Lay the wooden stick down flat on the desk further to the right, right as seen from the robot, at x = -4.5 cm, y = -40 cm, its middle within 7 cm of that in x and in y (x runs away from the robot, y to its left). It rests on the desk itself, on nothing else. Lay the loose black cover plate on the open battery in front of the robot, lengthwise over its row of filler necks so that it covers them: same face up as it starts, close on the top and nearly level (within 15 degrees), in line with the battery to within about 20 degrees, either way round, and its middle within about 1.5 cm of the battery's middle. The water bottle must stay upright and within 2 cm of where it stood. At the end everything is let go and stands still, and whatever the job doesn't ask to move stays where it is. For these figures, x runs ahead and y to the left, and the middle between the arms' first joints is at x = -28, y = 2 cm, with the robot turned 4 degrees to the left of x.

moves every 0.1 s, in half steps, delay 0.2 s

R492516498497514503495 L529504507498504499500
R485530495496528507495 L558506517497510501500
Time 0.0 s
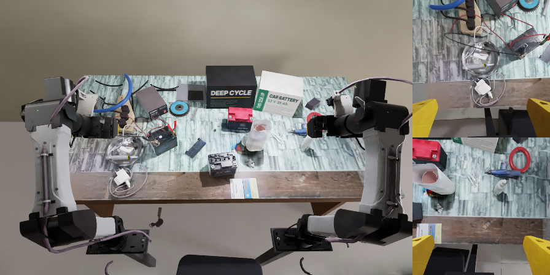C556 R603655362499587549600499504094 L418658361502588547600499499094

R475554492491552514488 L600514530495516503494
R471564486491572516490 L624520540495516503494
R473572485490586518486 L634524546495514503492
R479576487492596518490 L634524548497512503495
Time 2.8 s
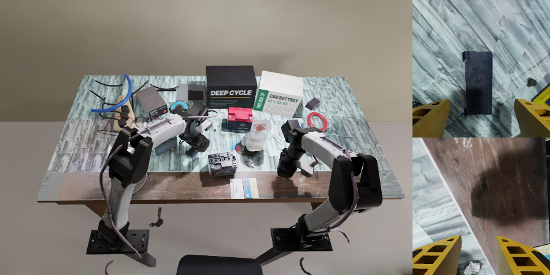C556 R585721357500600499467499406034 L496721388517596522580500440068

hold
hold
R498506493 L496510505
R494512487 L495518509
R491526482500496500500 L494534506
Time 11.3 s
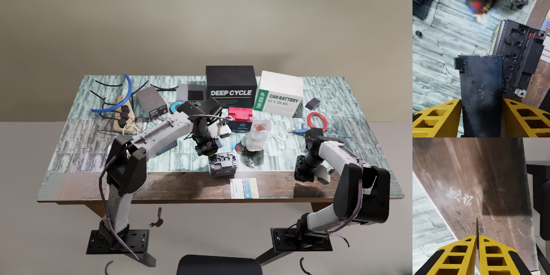C556 R602722350500600500468500405002 L511700372528595513540501408042

R554522476497490501500 L544554468491526508500
R538532479497490501500 L531556476494524506500
R530540478495490503500 L525554481494522506500
R518546470490492505500 L525550483494520504500
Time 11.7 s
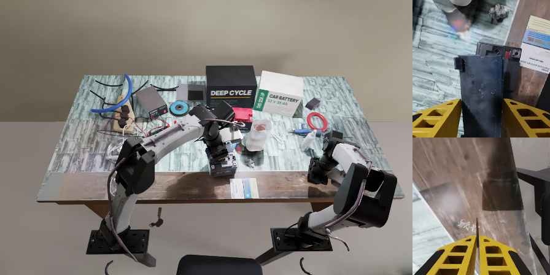C556 R614722348501600502466502406002 L520702368528595510530502404042

R512546470488494505500 L523546482492520504500
R507540473490496505500 L520540483493518502500
R500538475490496505500 L515540486493516502500
R495540475490498505500 L511540487495514503500
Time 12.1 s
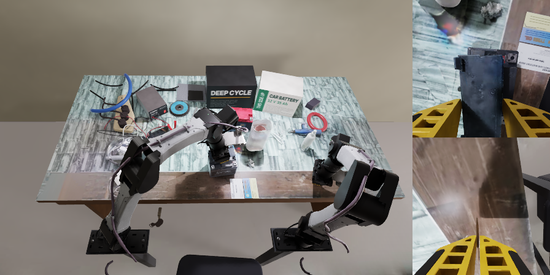C556 R619725348502600503469504405002 L523706367528596508523502403042

R491542476490498505500 L508544488495514503500
R492544474490500505500 L505548485492514504500
R492540474490500505500 L500554481489512507500
R492534474489500507500 L496554480489512507500
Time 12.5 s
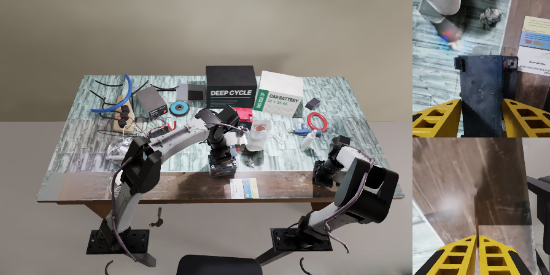C556 R620728348502600504470504405002 L525706368530595509520503402042

R491528476490500505500 L496552480489510507500
R491526476492500506500 L496550480489508507500
R490526478492500506500 L495546482489508507500
R490524478492500506500 L496546480489508507500
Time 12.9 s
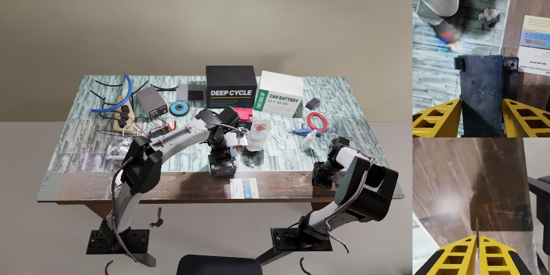C556 R620729347501600503470503405002 L525707368530595509518504402042

R491518482492500504500 L495538482489506507500
R495510490 L498524487494504504500
R497506495 L500508494
L499504496
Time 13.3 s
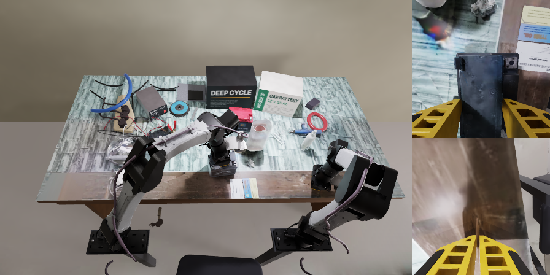C556 R619732345500600500470500405002 L524712366528596505515500401042

L499504496
L499502496
L499502496
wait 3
R499500502500500500538 L498502499498500499527
R500500500500500500538 L498502499498500499527
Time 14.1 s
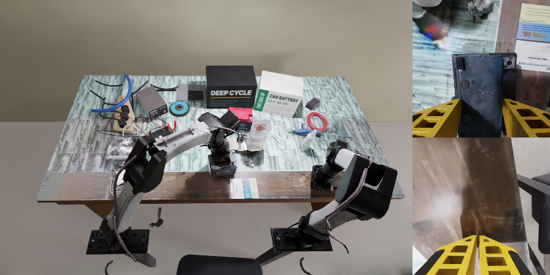C556 R619732344500600499470499405002 L525712366528596504514500401042

R500500500500500500519 L497502503500498500514
L498498508
L498496508
L498496508
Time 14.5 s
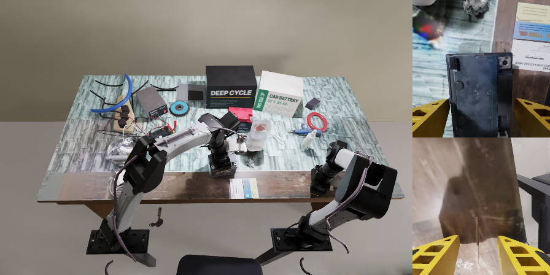C556 R619732344500600499470499405039 L525713365528596502514498401068

R499468502 L480466504
R499438502 L460434502
R505410510 L430422494
R515392530515500494500 L411406496508500494500
R514420530515500494500 L435414498509502490500
R511454525512500495500 L472434503510504489500
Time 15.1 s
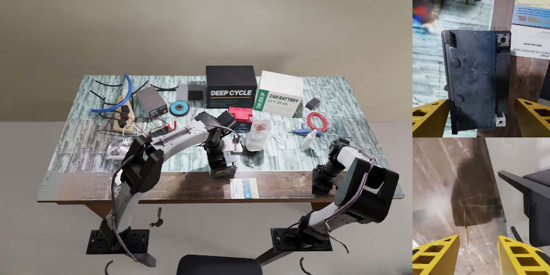C556 R618725342497600494470493405039 L517711363523597499515496401068

R505476516508500496500 L493460502507506492500
R505478512507500498500 L494474498504504495500
R505478512507500498500 L496472501504502495500
R504478514507500498500 L496472501504502495500
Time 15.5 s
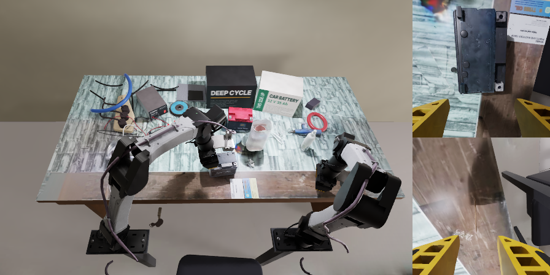C556 R619720343499600497470496405039 L512705363525597501515498401068

R504482514507500498500 L497472501504502495500
R503486509 L499474502506502496500
R501494504 L499482502504500495500
L499490502
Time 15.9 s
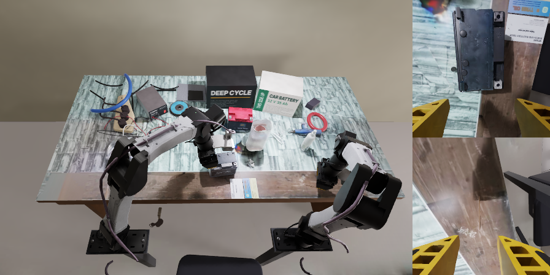C556 R619718345500600499469499405039 L511703363526596502514498401068

hold
L501504503
L502506501
L502504501
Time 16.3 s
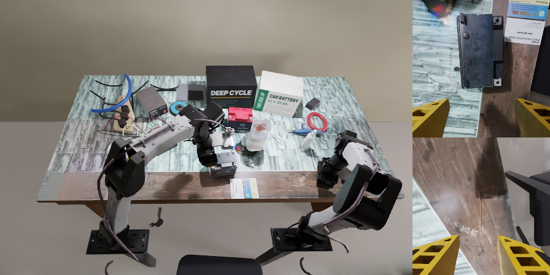C556 R619717345499600500469499405039 L511701363528596503514499401068

L502504501
L502504501
L502504501
L500504500
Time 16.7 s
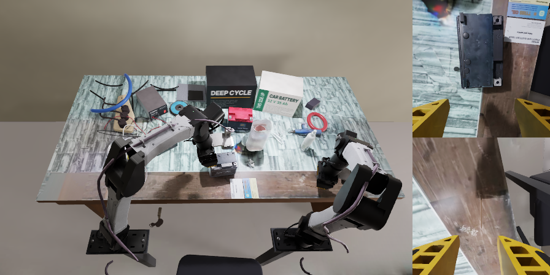C556 R619717345499600500470499405039 L511701363528596503514499401068

L500504500
hold
hold
hold
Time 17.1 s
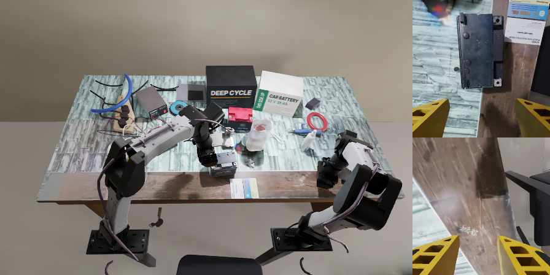C556 R619717345499600500470499405039 L511701363528596503514499401068

hold
hold
hold
hold
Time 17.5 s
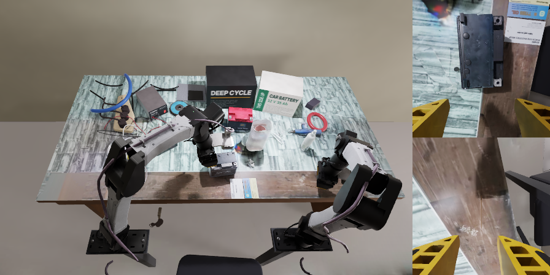C556 R619717345499600500470499405039 L511701363528596503514499401068

done
